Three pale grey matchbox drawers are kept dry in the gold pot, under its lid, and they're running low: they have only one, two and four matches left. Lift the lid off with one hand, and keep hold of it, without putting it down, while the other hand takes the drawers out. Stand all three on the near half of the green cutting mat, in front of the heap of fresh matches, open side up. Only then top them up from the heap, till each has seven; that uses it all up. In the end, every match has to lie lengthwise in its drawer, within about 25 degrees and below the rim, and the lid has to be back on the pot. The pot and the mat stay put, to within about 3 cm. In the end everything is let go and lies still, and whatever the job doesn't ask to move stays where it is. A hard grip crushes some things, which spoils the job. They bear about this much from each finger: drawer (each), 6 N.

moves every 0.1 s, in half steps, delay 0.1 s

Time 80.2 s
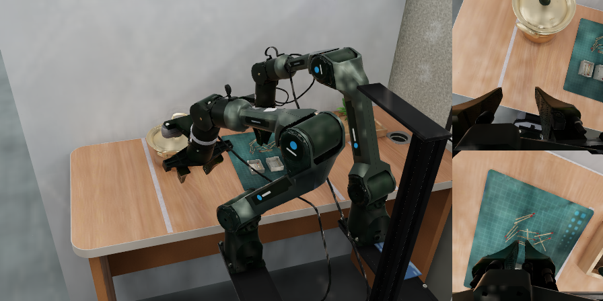C532 R526677537498600502582500557010 L481657470480592533585500553060

R502506521502496501500
R501502519
R499496516
R498492514
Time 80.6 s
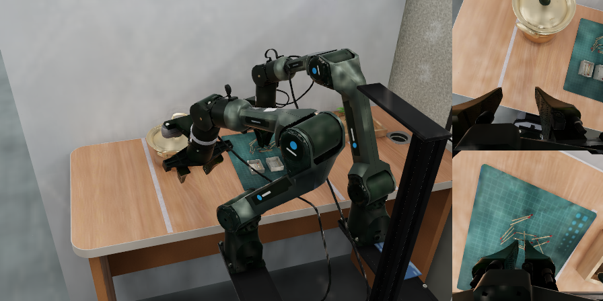C532 R527679538499600501581500559010 L481657470480592533585500553060

R496492513
R496490513
R496492513
R499492510
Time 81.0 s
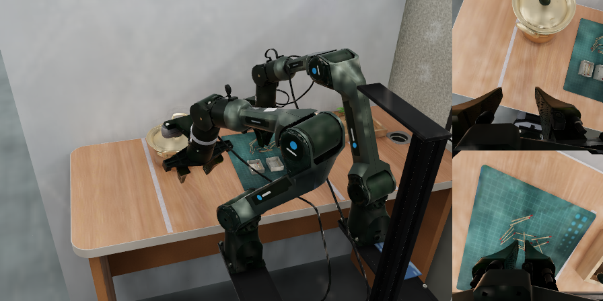C532 R527679538499600501581500559010 L481657470480592533585500553060

R500496506
R499496504
R499498504
hold
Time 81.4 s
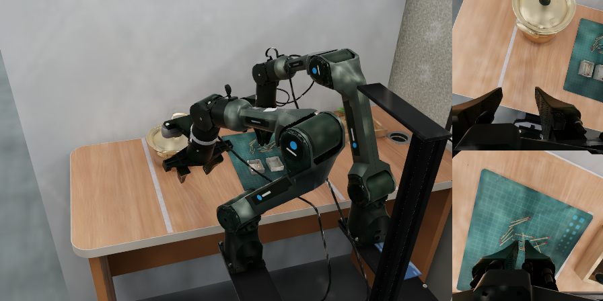C532 R527678539499600502581500558010 L481657470480592533585500553060

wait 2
R502516499496498499500
R505534497491496495500
R505530497493496496500
R503520497495498496500
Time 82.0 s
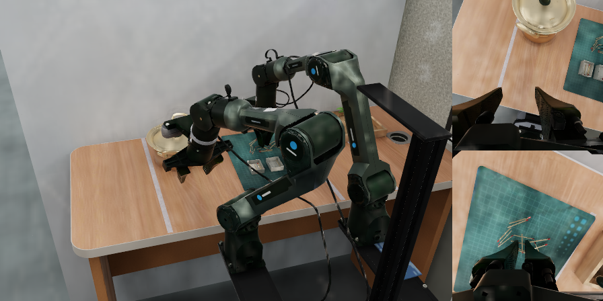C532 R527681539500600500581500559010 L481657470480592533585500553060

R501508496
R501506496
R501506496496500499490
R501508496496500499490
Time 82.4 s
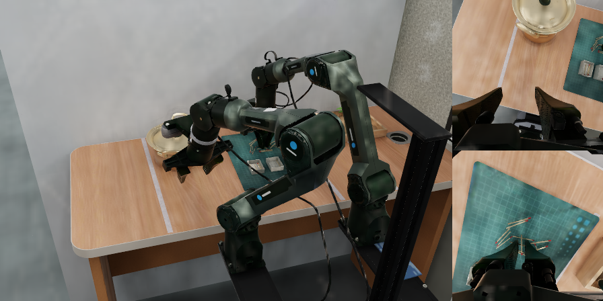C532 R527681540500600500580500560006 L481657470480592533585500553060

R501508496
R501506496
R501506496
R500486500503500503500
R496468505507500506500
R492456498510502507500
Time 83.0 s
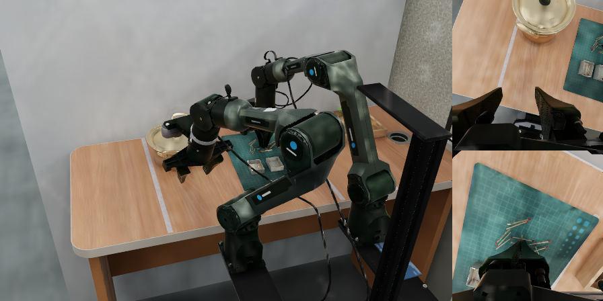C532 R527681540500600500580500560001 L481657470480592533585500553060

R488448490512504508500
R480458461508518509500
R475472435504530507500
R470484418502536507500
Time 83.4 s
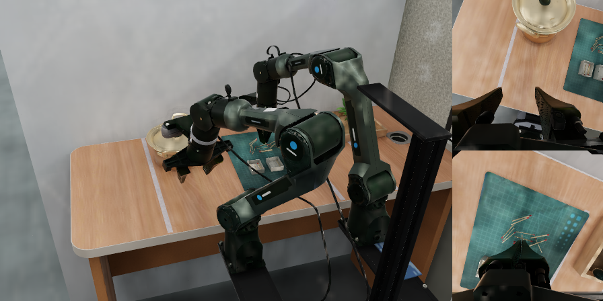C532 R527676537498600503583500556001 L481657470480592533585500553060

R468486416500538506500
R472486431502532507500
R476486441502528507500
R478486448502524507500
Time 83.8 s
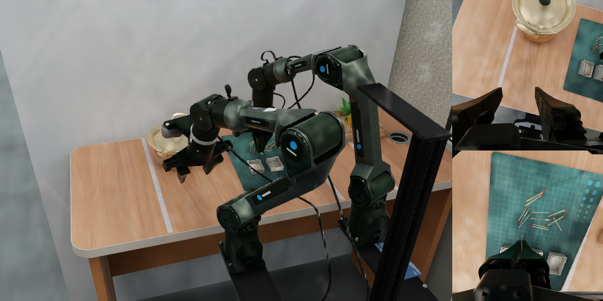C532 R523676524498600502592501540001 L481657470480592533585500553060

R480488455502522507500
R482488461502520507500
R484488468503516505500
R486494475503512505500
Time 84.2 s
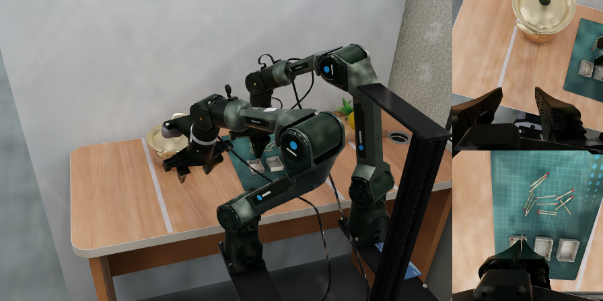C532 R521675517498600502596502529001 L481657470480592533585500553060

R490498483501508502500
R492502485501506502500
R494504486499504502500
R494506484500504500500
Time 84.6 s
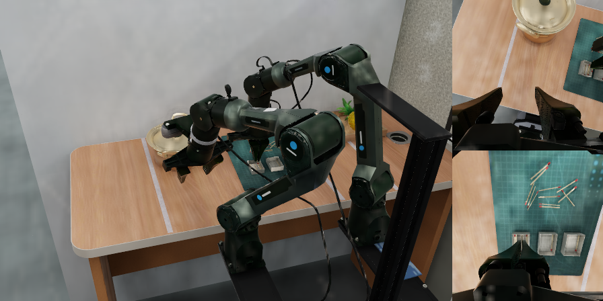C532 R521676514498600501597501525001 L481657470480592533585500553060

R494508486498504499500
R493506490
R494502492
R495498494
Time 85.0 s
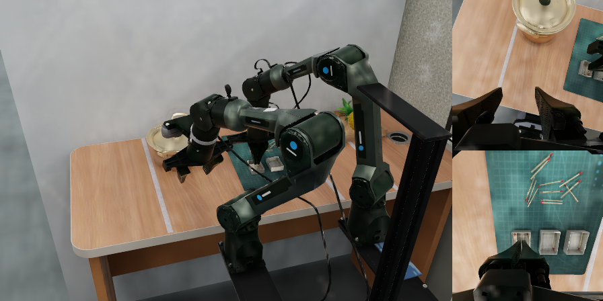C532 R521678513500600500597500524001 L481657470480592533585500553060

R495496494
R495496494
R495496494
R495496496
R496494499
R496494501
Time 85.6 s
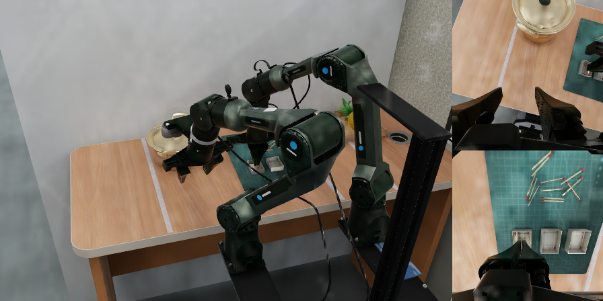C532 R520678512500600500597500523001 L481657470480592533585500553060

R498496501
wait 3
R505508497499498498500
R509518496496494493500
R509516496496494493500
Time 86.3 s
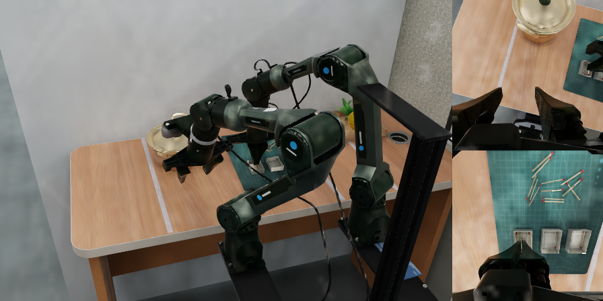C532 R520677512499600500597501523001 L481657470480592533585500553060

R507514498497496495500
R507510498497496495500
R506508500
R504508499499496498514
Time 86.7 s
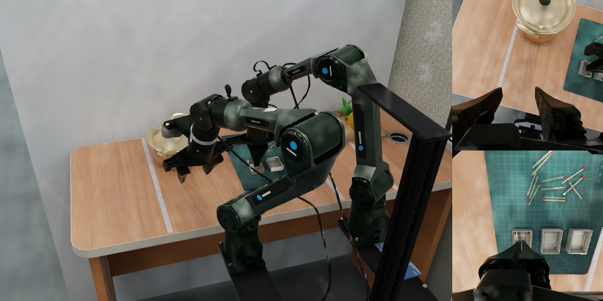C532 R520678512500600499597500524001 L481657470480592533585500553060

R506508500499496498509
R504506499
R504504499
hold
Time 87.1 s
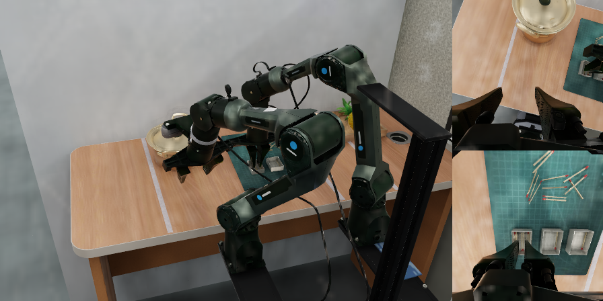C532 R521679512501600499597500525009 L481657470480592533585500553060

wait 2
R499480502
R498460501
R498462514501514502500
R501470525501530502500
R502482536503544505500
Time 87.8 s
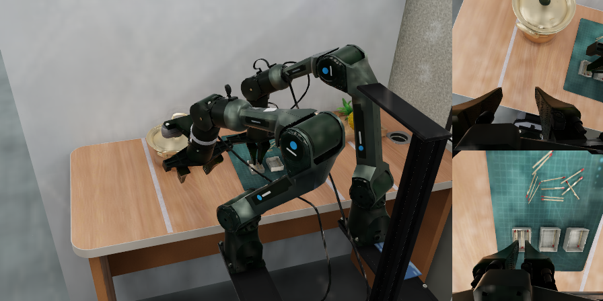C532 R521677512501600498597499524009 L481657470480592533585500553060

R505488541501552504500
R507492542501554504500
R505492541501554504500
R503492540501554504500
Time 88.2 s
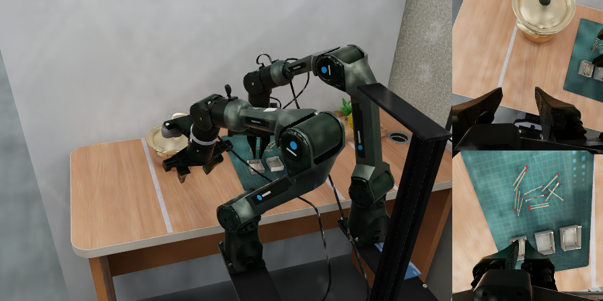C532 R522676518500600500600500499009 L481657470480592533585500553060

R503492540499554504500
R503492540498554506500
R505494539498554506500
R505494539500554506500
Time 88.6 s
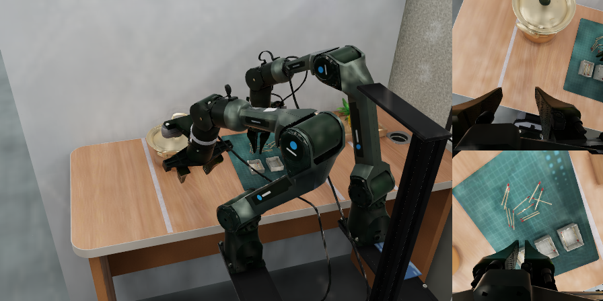C532 R523676525499600501596502471009 L481657470480592533585500553060

R503492538501554504500
R503492540501554504500
R503492540499554504500
R505492539498554506500
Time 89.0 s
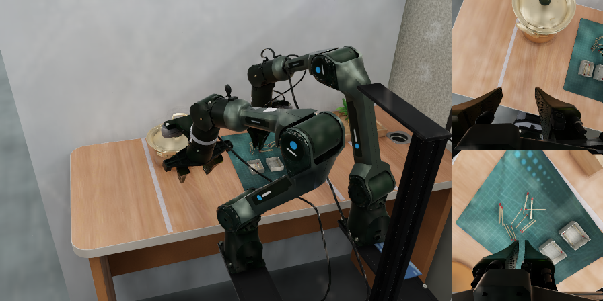C532 R524676531498600503584504446009 L481657470480592533585500553060

R507492540498556506500
R505492539500556506500
R506492537501552504500
R503492526499538504500
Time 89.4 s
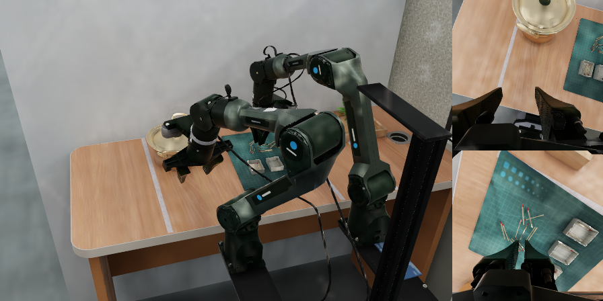C532 R525676537497600504566505425009 L481657470480592533585500553060

R504492522499538504500
R504492522499540504500
R503492518499534504500
R502498513499522502500
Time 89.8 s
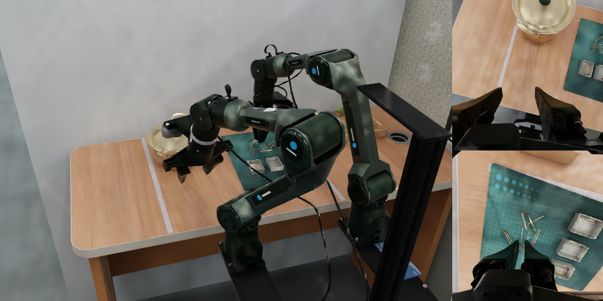C532 R525676541497600505550506413009 L481657470480592533585500553060

R504504509498514499500
R504508509496510499500
R505508512496510499500
R505506512496510499500
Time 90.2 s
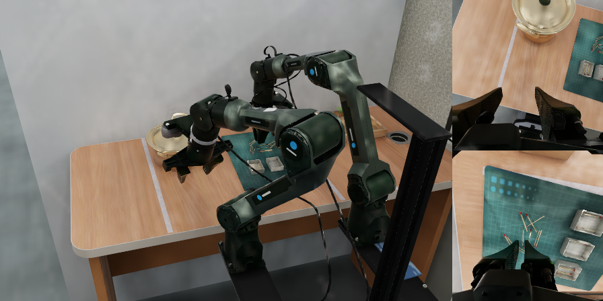C532 R525678541498600504544505411009 L481657470480592533585500553060

R506500508498508499500
R505494506498506499500
R503492505
R503492505
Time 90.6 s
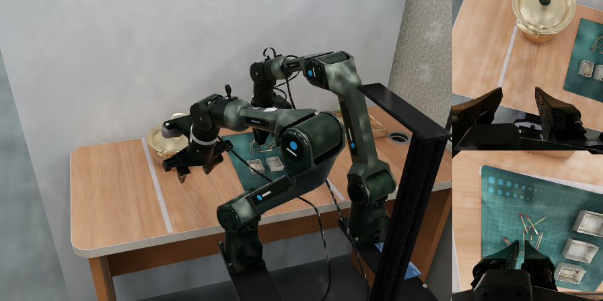C532 R526679542499600503543503410009 L481657470480592533585500553060

R503492505
R503492505
R503492503
R501496502
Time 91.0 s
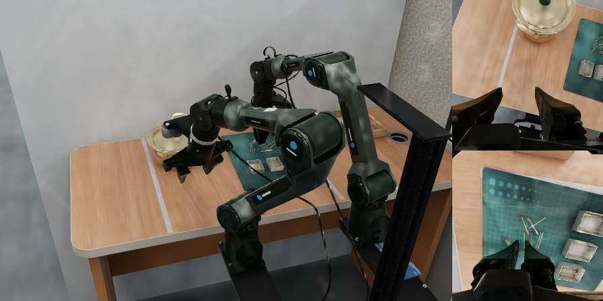C532 R526679543499600503542503409009 L481657470480592533585500553060

hold
hold
hold
hold
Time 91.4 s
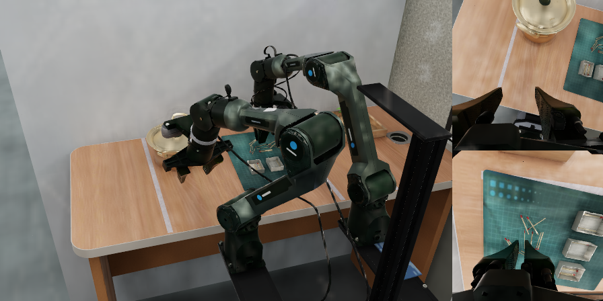C532 R526678543499600503541503409009 L481657470480592533585500553060

R501516496496498499500
R502534492492496498500
R502530492492496498500
R502520494
R499508498
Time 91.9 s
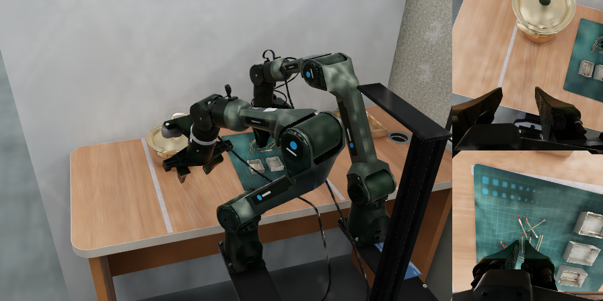C532 R526682542500600500542500409009 L481657470480592533585500553060

R499506498
R499506498500498500491
R499506498500498500491
R499506498
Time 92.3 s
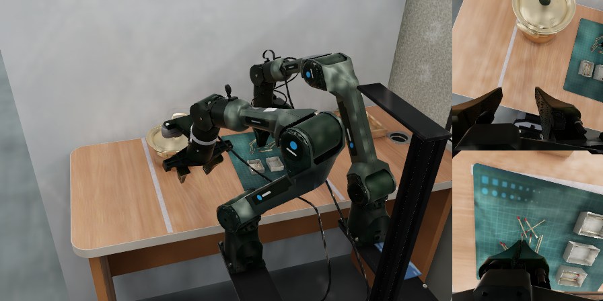C532 R527682542500600500542500409000 L481657470480592533585500553060

R499506498
R499506498
R498486501503498503500
R494466505507498506500
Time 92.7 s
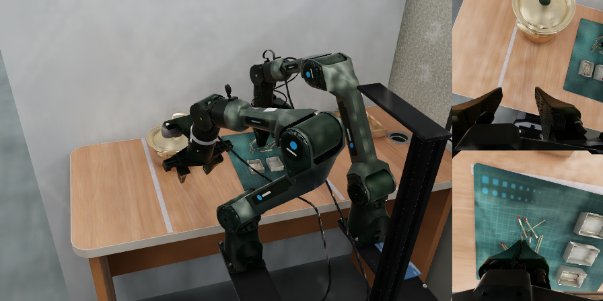C532 R527682542500600500542500409000 L481657470480592533585500553060

R492456498510496507500
R487448494514494508500
R486458490511480505500
R487472486508468502500
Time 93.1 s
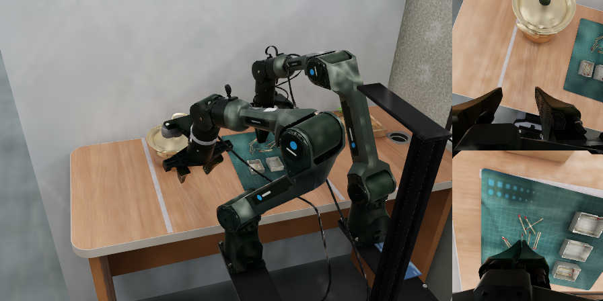C532 R526678541498600503544504410000 L481657470480592533585500553060

R490482478506458500500
R489486472506454500500
R488486469506452500500
R486484469506452500500
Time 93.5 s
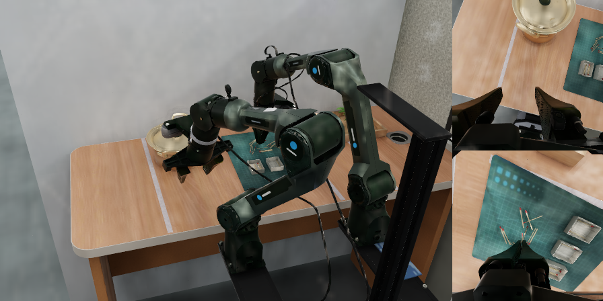C532 R525677537497600503563505422000 L481657470480592533585500553060

R486484469506452500500
R486484469506454500500
R489486468506454500500
R489486468506452500500
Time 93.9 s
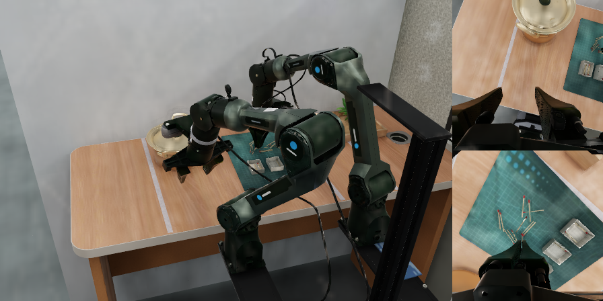C532 R523676531496600503581505442001 L481657470480592533585500553060

R489486468506452500500
R488484469506452500500
R488484469506452500500
R488486469506452500500
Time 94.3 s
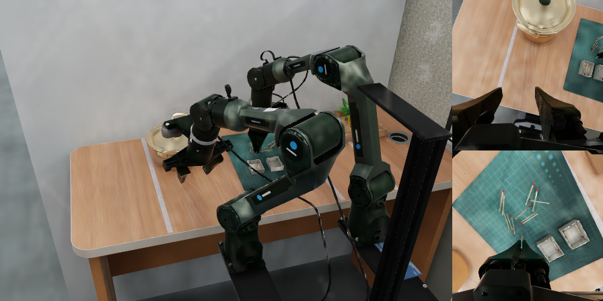C532 R522676525496600502593504465001 L481657470480592533585500553060

R488486469506452500500
R488486469508452500500
R488486469508452500500
R488488469508452500500
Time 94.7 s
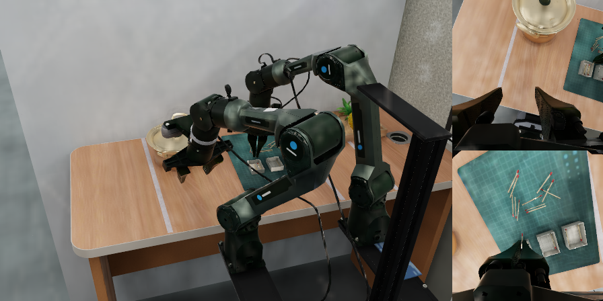C532 R521676519496600501599504490001 L481657470480592533585500553060

R490488483506466500500
R493488488506468500500
R493488490506464500500
R495492488504470499500
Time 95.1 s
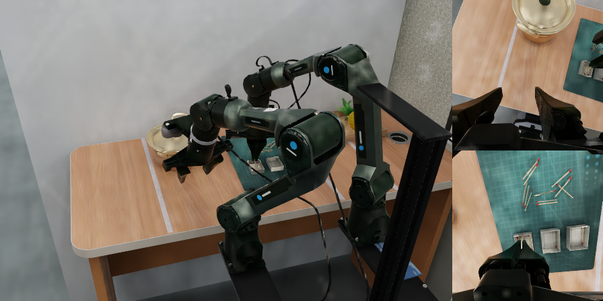C532 R520676514496600501599503511001 L481657470480592533585500553060

R496498491504480499500
R498500493502490499500
R497502495502494499500
R497504495503494497500
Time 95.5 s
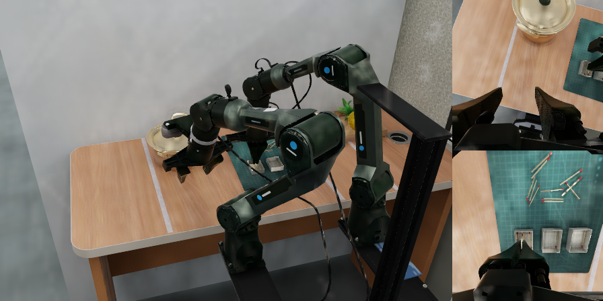C532 R520677512497600500598502521001 L481657470480592533585500553060

R497504495501494496500
hold
hold
R499496504
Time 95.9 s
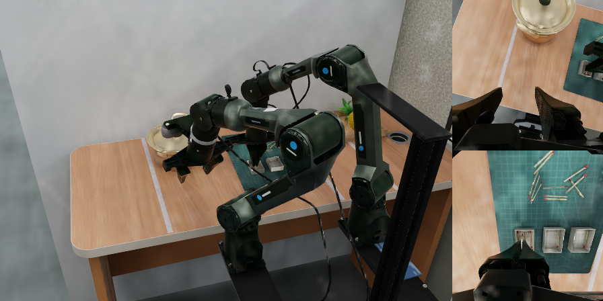C532 R519678511499600499597501523001 L481657470480592533585500553060

R499496504
R499496502
R499496502
R498496501
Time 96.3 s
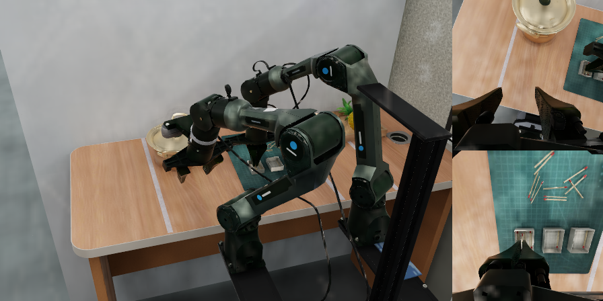C532 R520678511499600500597501523001 L481657470480592533585500553060

R498496501
R498496501
R499496502
R499496502
R498496501
R498496501
R504506501500500500500
R508516500497498497500
R508514500
R507514498
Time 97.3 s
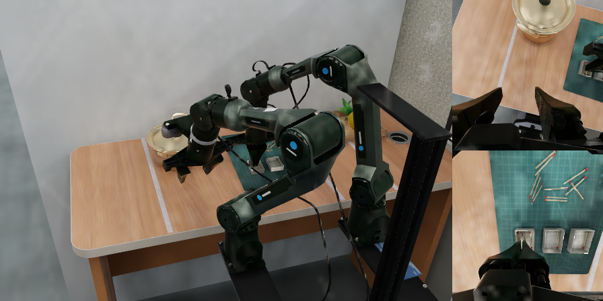C532 R519678511500600500597500525001 L481657470480592533585500553060

R507512498
R507510498
R507510498499500498514
R507510498499500498509
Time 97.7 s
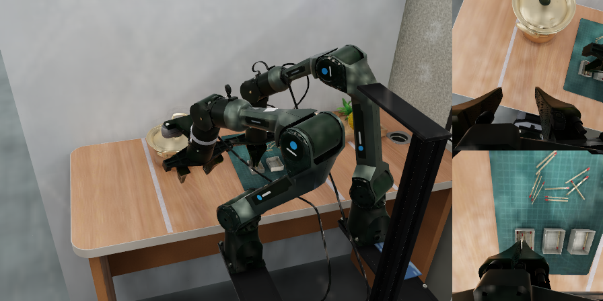C532 R520678511500600500597500525003 L481657470480592533585500553060

R506510500
R504508499
R504506499
hold
